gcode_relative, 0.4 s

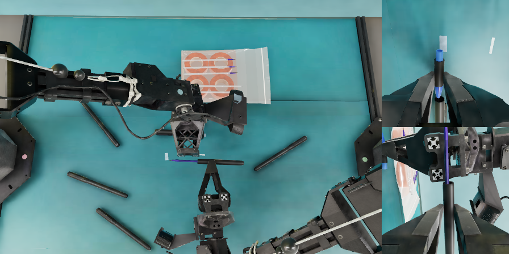R -32 -30 104, 99 10 1, -1 1 100, 9. L 69 7 23, -1 -9 -100, -100 2 1, 7. Camera -167 7 801, 30 0 -95, 1 -100 0

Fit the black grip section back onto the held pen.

T1 G91 G1 X0.0 Y0.0 Z0.0 A0.0 B0.0 C0.0 S0.0
T2 G91 G1 X-39.1 Y69.6 Z46.3 A-1.3 B-0.1 C-1.1 S0.0
